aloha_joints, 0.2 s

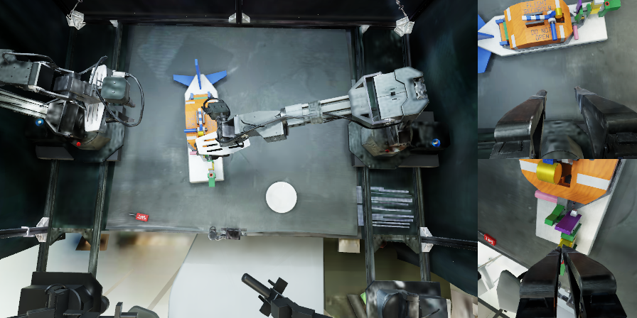R joints 6 22 -3 6 45 78, -87 68 119, -13 40 -91, 25 -87 -42, 0. L joints -7 -49 39 4 71 -7, -6 266 257, 0 -48 -88, -100 1 0, 31. Camera -248 -16 963, 18 0 -98, 3 -100 0
[-0.122, -0.850, 0.689, 0.065, 1.233, -0.121, 0.48, 0.107, 0.387, -0.054, 0.103, 0.785, 1.360, 0.00]

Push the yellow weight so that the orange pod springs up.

[-0.122, -0.850, 0.689, 0.065, 1.233, -0.121, 0.47, 0.105, 0.397, -0.042, 0.105, 0.765, 1.358, 0.01]
